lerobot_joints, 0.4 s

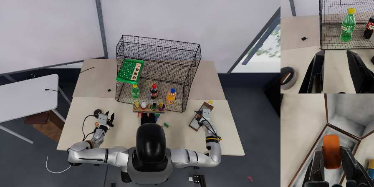R joints -4 -71 -3 9 70 41 3, 301 -367 37, 68 -7 -73, -14 -99 -3, 23. L joints -37 116 -88 -37 -82 -47 9, 273 226 168, 95 -25 -21, -25 -97 1, 30. Camera -150 38 1027, 55 1 -83, 0 -100 -1
{"right_j1.pos": -3.8, "right_j2.pos": -70.5, "right_j3.pos": -2.6, "right_j4.pos": 9.3, "right_j5.pos": 70.2, "right_j6.pos": 41.5, "right_j7.pos": 2.9, "right_grip.pos": 28, "left_j1.pos": -37.5, "left_j2.pos": 116.2, "left_j3.pos": -88.3, "left_j4.pos": -37.3, "left_j5.pos": -81.7, "left_j6.pos": -46.9, "left_j7.pos": 9.1, "left_grip.pos": 37}

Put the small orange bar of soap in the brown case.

{"right_j1.pos": -3.8, "right_j2.pos": -71.1, "right_j3.pos": -3.2, "right_j4.pos": 9.9, "right_j5.pos": 69.4, "right_j6.pos": 39.8, "right_j7.pos": 3.8, "right_grip.pos": 0, "left_j1.pos": -36.7, "left_j2.pos": 116.7, "left_j3.pos": -89.2, "left_j4.pos": -36.2, "left_j5.pos": -82.2, "left_j6.pos": -46.6, "left_j7.pos": 9.5, "left_grip.pos": 37}
